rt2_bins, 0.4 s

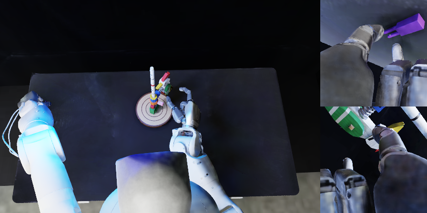R 533 -65 154, 79 55 -27, -57 82 1, 53, tips -53 -63 203, -51 -128 203, -26 -75 100, -5 -78 94, 13 -85 83. L 564 528 22, 24 -11 -96, 44 90 1, 26, tips -43 79 195, -43 113 196, -25 76 99, -4 79 94, 15 84 84. Camera 67 -8 1231, 36 0 -93, -1 -100 -1

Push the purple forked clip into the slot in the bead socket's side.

0 128 128 128 128 128 128 108 128 128 128 128 128 128 128 128 128 128 128 128 128 128 128 129 128 123 128 128 128 181 128 128 128 128 128 128 128 128 128 128 128 128 128 128 128
